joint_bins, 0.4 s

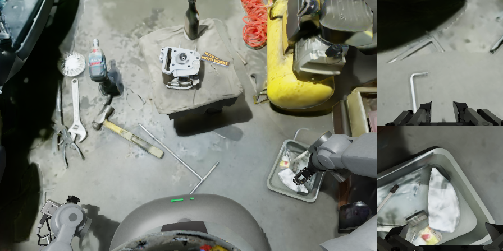R joints 50 32 -144 100 -92 25 0, 264 -450 165, -7 -6 -100, -60 80 0, 97. L joints 100 -61 -34 -112 -84 8 -62, 204 446 124, 22 38 -90, 88 -48 1, 27. Camera 122 -8 1252, 31 -2 -95, -5 -100 0

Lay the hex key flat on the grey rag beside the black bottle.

128 128 128 128 128 128 128 255 127 116 137 143 148 105 135 68
